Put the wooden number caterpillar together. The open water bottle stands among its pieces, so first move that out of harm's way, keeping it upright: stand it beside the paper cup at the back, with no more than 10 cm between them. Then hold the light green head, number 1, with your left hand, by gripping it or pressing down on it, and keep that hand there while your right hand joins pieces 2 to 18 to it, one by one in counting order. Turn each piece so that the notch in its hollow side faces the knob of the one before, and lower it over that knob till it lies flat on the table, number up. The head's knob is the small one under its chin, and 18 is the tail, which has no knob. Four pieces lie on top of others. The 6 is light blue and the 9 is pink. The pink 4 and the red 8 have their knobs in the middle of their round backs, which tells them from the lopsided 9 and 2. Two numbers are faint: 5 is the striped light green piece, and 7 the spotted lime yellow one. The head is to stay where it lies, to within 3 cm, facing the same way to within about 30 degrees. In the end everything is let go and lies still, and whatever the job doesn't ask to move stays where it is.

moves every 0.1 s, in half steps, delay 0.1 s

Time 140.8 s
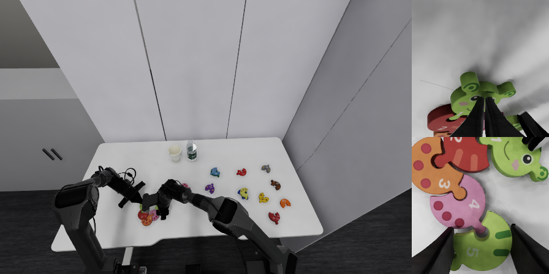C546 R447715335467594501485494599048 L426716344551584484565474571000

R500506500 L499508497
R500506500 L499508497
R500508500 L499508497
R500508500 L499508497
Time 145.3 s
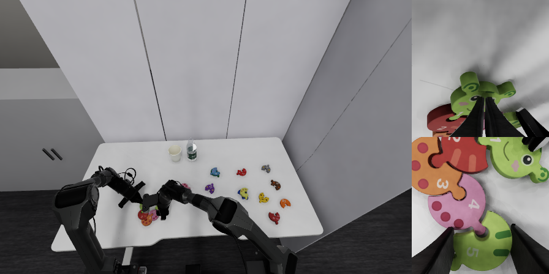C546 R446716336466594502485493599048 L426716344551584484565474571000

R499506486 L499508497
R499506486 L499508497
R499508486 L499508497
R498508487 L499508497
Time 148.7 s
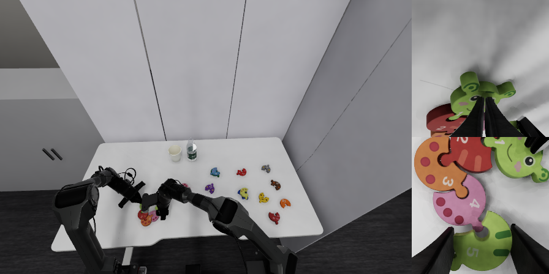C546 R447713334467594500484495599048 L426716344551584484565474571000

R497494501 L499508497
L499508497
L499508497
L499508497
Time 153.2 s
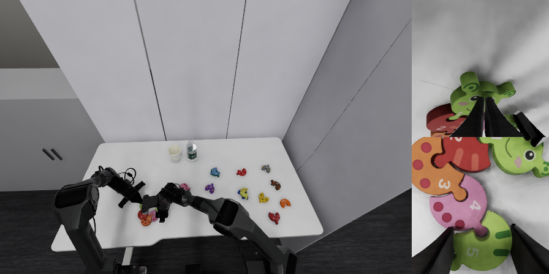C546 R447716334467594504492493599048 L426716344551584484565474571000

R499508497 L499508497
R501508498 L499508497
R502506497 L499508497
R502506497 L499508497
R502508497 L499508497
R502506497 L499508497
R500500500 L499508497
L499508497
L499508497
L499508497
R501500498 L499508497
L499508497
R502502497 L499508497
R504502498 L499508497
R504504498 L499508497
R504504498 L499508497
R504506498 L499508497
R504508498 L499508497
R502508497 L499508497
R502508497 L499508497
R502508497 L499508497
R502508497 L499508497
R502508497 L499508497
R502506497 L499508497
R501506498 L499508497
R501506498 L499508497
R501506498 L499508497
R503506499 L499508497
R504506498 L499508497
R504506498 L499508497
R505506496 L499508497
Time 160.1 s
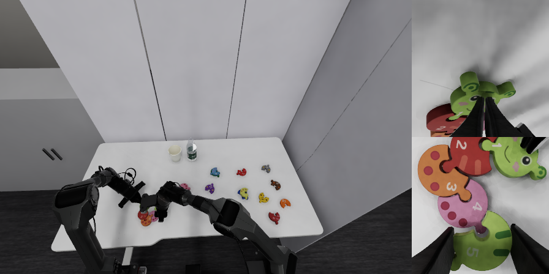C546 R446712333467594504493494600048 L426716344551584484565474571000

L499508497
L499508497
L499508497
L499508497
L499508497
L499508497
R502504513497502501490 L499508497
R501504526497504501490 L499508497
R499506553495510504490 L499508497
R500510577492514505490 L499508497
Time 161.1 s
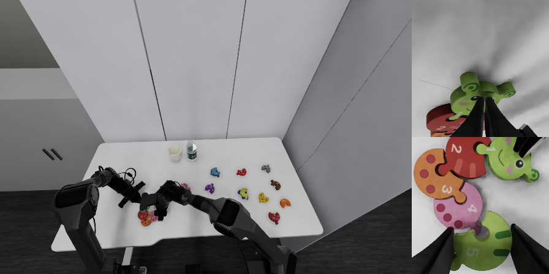C546 R446711334466594504494493600048 L426716344551584484565474571000

R503520588491516504490 L499508497
R505526589490516506490 L499508497
R506526569491512504490 L499508497
R505532538491506499490 L499508497
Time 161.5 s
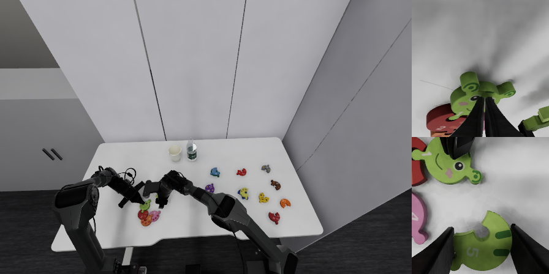C546 R445712350462592507504494600048 L426716344551584484565474571000

R505538515490502497490 L499508497
R503534499493500496490 L499508497
R502528497493498496490 L499508497
R504518498494500499490 L499508497
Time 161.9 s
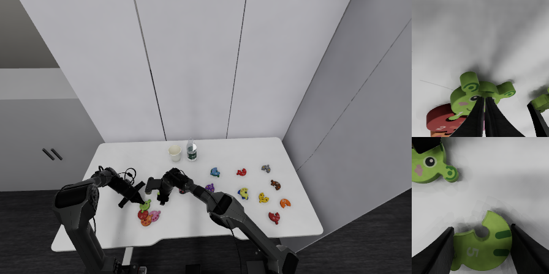C546 R445716353462592506506496600048 L426716344551584484565474571000

R504512498 L499508497
R504510498 L499508497
R505510499 L499508497
R505510499497500498514 L499508497
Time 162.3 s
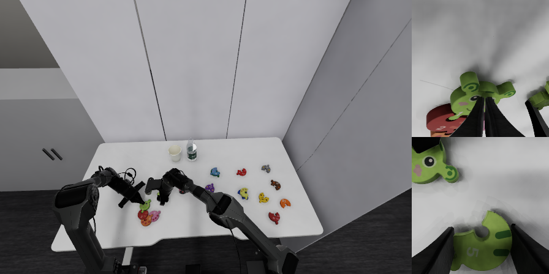C546 R445717353462592505505497600048 L426716344551584484565474571000

R505510499497500498513 L499508497
R505510499497500498509 L499508497
R504508498 L499508497
R503504499 L499508497
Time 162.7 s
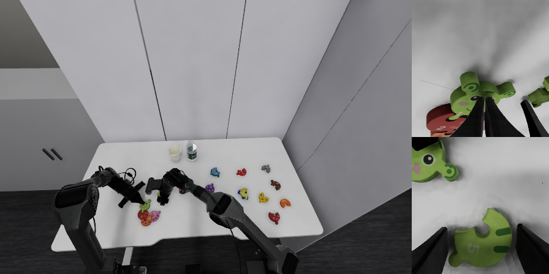C546 R445718353462592504506498600060 L426716344551584484565474571000

R501502498 L499508497
R501492498 L499508497
R500484500502500501500 L499508497
R500470500503500502500 L499508497
R500454500504500505500 L499508497
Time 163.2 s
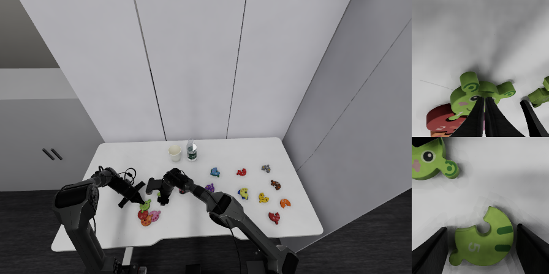C546 R445718353463593503506499600060 L426716344551584484565474571000

R503458502500492507515 L499508497
R507468504497486510515 L499508497
R513480505492476514508 L499508497
R518486506489470519500 L499508497
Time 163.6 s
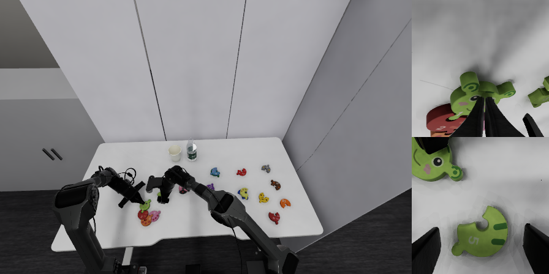C546 R446713353459591500501500600074 L426716344551584484565474571000

R519486504490466524500 L499508497
R519482504490466529500 L499508497
R517480503492468533500 L499508497
R512480503495472532500 L499508497
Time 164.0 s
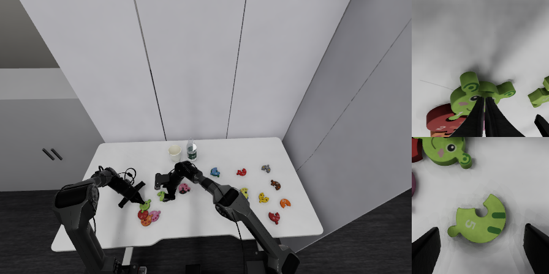C546 R450713354449585486483506598074 L426716344551584484565474571000

R509482501496478526500 L499508497
R507482500498480527500 L499508497
R509482501498480527500 L499508497
R508488498498486520500 L499508497
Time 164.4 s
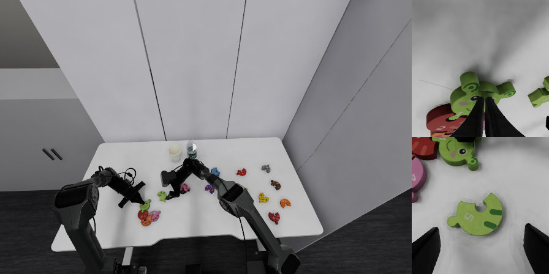C546 R451712356440577478472505596074 L426716344551584484565474571000

R507488500499490518500 L499508497
R507494497498492515500 L499508497
R503494495498494511500 L499508497
R502492497499496506500 L499508497
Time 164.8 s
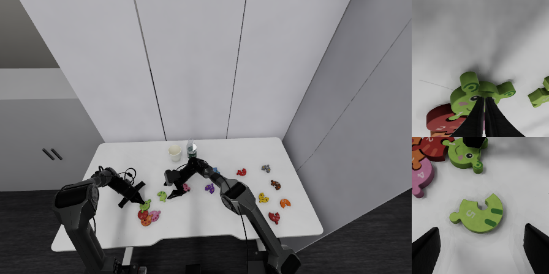C546 R453711356433569473464502593074 L426716344551584484565474571000

R500494496 L499508497
R500496496 L499508497
R500496496 L499508497
R500496496 L499508497
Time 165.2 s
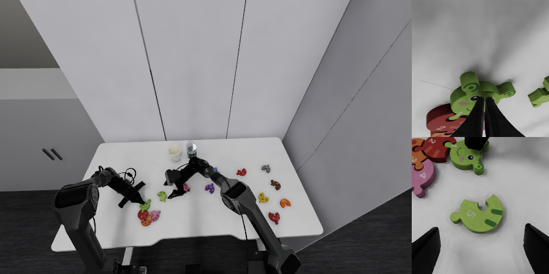C546 R453710356432568472463502593074 L426716344551584484565474571000

R499496497 L499508497
L499508497
L499508497
L499508497
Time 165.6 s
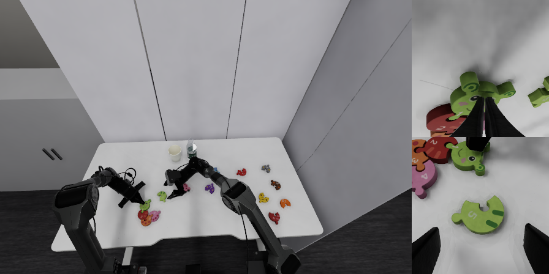C546 R453710356432568472463502593074 L426716344551584484565474571000

L499508497
R488500493502498501500 L499508497
R476502486 L499508497
R456512476503494502500 L499508497
R443520471505492503500 L499508497
R443524471505494503500 L499508497
R462530482 L499508497
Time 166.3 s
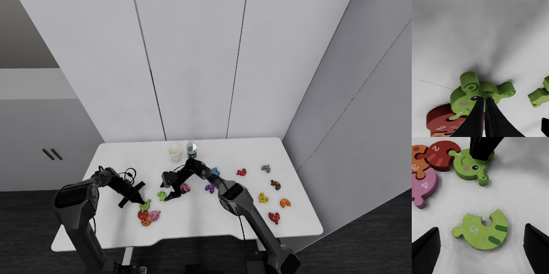C546 R448711353432567470459500591074 L426716344551584484565474571000

R477532496501500498500 L499508497
R486526503 L499508497
R491520507 L499508497
R494512506 L499508497
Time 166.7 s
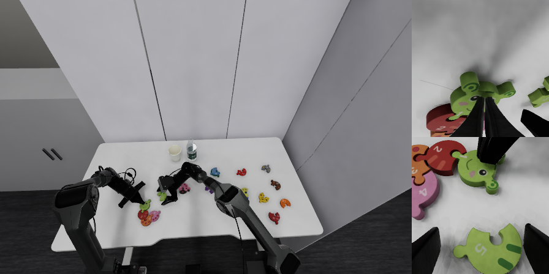C546 R445715350433567468457501590074 L426716344551584484565474571000

R494508506 L499508497
R494506506 L499508497
R494506506 L499508497
R494506506503502499492 L499508497
R494506506503504499492 L499508497
R495504504503502499485 L499508497
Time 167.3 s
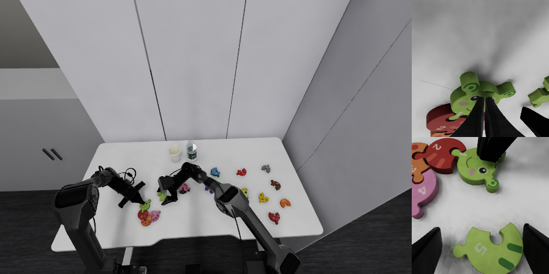C546 R445716350433567468457501590070 L426716344551584484565474571000

R496504502501502498485 L499508497
R497504501500500500485 L499508497
R500504500500500500485 L499508497
R501504498500500500492 L499508497
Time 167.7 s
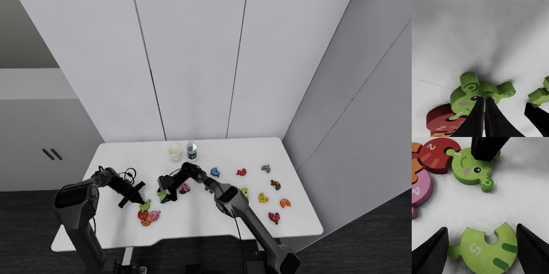C546 R444716351433568469459500591059 L426716344551584484565474571000

R501504498500500500492 L499508497
R501496498500500500492 L499508497
R501486498 L499508497
R501474498502500501490 L499508497
R502460497503500502490 L499508497
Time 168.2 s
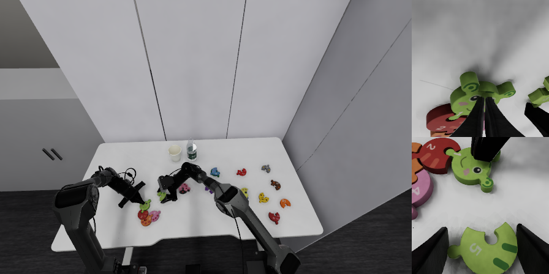C546 R445716351433568469459500591059 L426716344551584484565474571000

R501462498 L499508497
R498468499 L499508497
R498480499 L499508497
R499486497 L499508497
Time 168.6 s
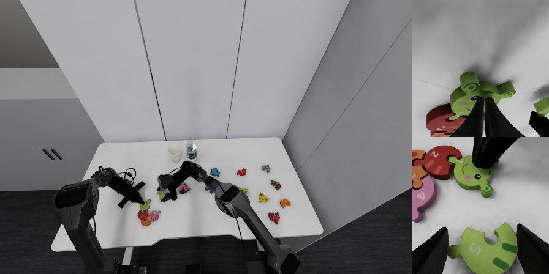C546 R445713351433568470459499591059 L426716344551584484565474571000

R499486497 L499508497
R499486497 L499508497
R498488499 L498508496
R498492499 L499508497
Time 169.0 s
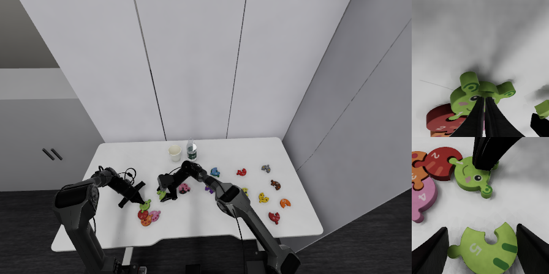C546 R445712351433568470459499591059 L426716344552584484565474571000

L499508497
L499508497
L499508497
R502496489 L499508497
R503494476499498497490 L499508497
R503490453500494496490 L499508497
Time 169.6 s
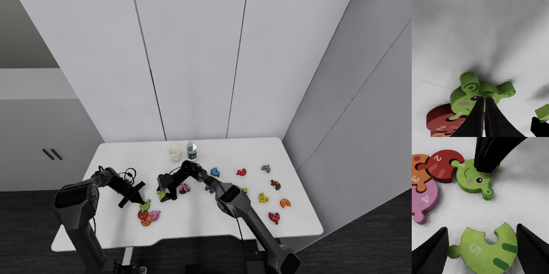C546 R445711350433568470459499591059 L426716344552584484565474571000

R501486436501492494490 L499508497
R502486422504490493490 L499508497
R503486425507490492490 L499508497
R504490435506492494490 L499508497
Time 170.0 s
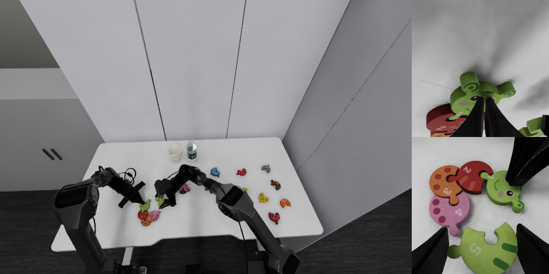C546 R445708339437570468456501590059 L426716344552584484565474571000

R505492449506492494490 L499508497
R505496461505494496490 L499508497
R504496470505494499490 L499508497
R504500481 L499508497
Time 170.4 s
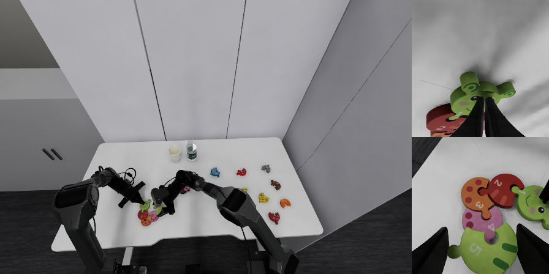C546 R446706330440573467452501588059 L426716344552584484565474571000

R502506492 L499508497
R501512498 L499508497
R501516503 L499508497
R501520505 L499508497
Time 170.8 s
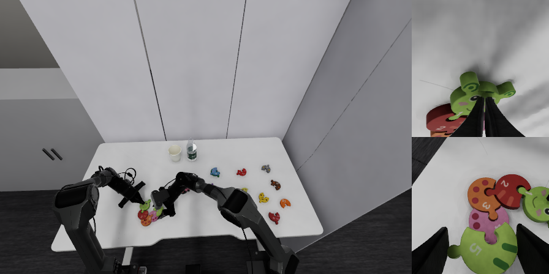C546 R446706329441574467451499587059 L426716344552584484565474571000

R501518505 L499508497
R501520505 L499508497
R502522504 L499508497
R503524507 L499508497
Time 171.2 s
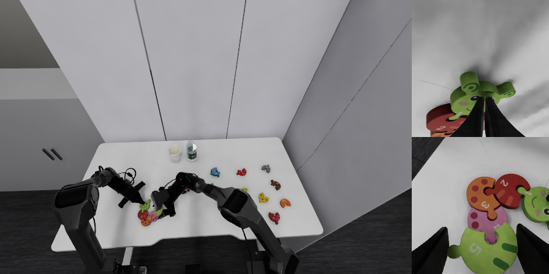C546 R446707329440574468450498587059 L426716344552584484565474571000

R503522507 L499508497
R503520507 L499508497
R503516507 L499508497
R503514507 L499508497
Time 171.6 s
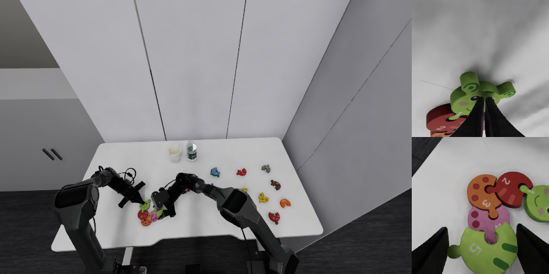C546 R446708329441574467450498586059 L426716344552584484565474571000

R503512507 L499508497
R502508504 L499508497
R502504501 L499508497
L499508497
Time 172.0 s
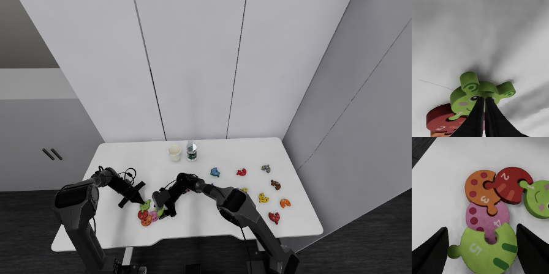C546 R447710329441573467450499587059 L426716344552584484565474571000

L499508497
L499508497
R501500503 L499508497
R501500505 L499508497
R503504507 L499508497
R502506508 L499508497
R500508507 L499508497
R499508506 L499508497
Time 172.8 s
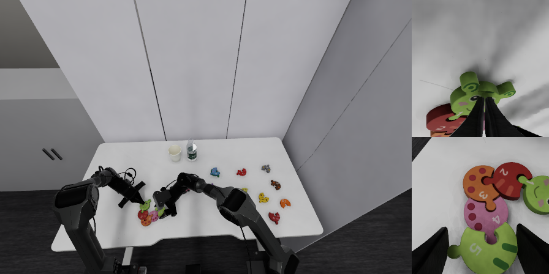C546 R447711330441573467451499587059 L426716344552584484565474571000

R500504504 L499508497
L499508497
R498498503 L499508497
L499508497
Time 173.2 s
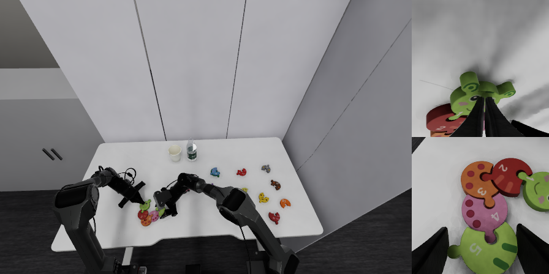C546 R447712331441573467451499587059 L426716344552584484565474571000

L499508497
L498508496
R497496501 L499508497
R497496501 L499508497
L499508497
L498508496
L499508497
L499508497
L499508497
L499508497
R499494495 L498508496
R497488489 L498508496
R497490486 L499508497
R496490484 L499508497
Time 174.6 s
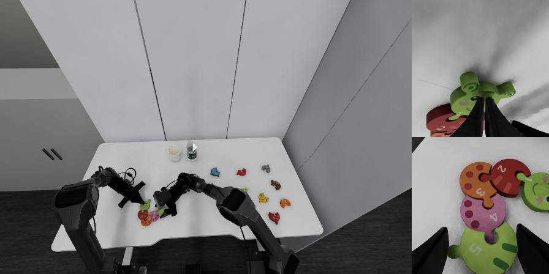C546 R447712331440573468451498587059 L426716344552584484565474571000

R497492486 L498508496
R498494487 L499508497
R501498491 L499508497
R503500495 L499508497
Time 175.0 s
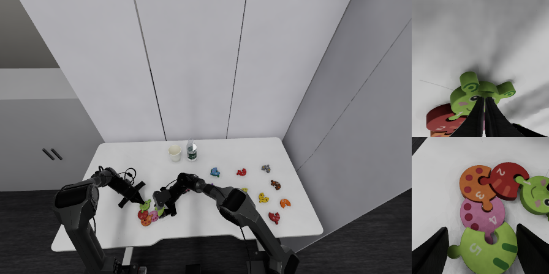C546 R447711331440573468451497587059 L426716344552584484565474571000

R504500498499502497490 L499508497
R505502499 L499508497
R504504498 L499508497
R505506499501500498490 L499508497
R504504498 L499508497
R504504498 L499508497
R505504496 L499508497
R505504496 L499508497
R505506496 L499508497
R505504496 L499508497
